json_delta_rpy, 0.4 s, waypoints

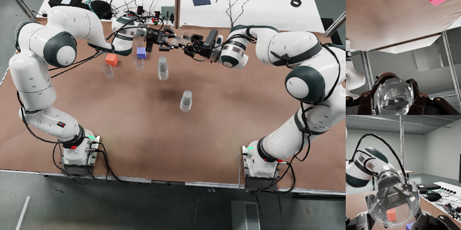R 505 -29 344, 37 93 -1, 93 -37 -2, 63. L 517 -6 317, -10 -98 -18, 96 -14 23, 54. Camera -266 -20 1124, 39 1 -92, 7 -100 1

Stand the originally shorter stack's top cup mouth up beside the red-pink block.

{"right": {"position": {"x": -11.4, "y": -39.8, "z": 6.0}, "rotation": {"roll": -1.2, "pitch": 0.7, "yaw": -0.4}}, "left": {"position": {"x": -0.3, "y": 8.5, "z": 0.9}, "rotation": {"roll": -0.1, "pitch": -0.1, "yaw": -0.1}, "grip": 1.00}}
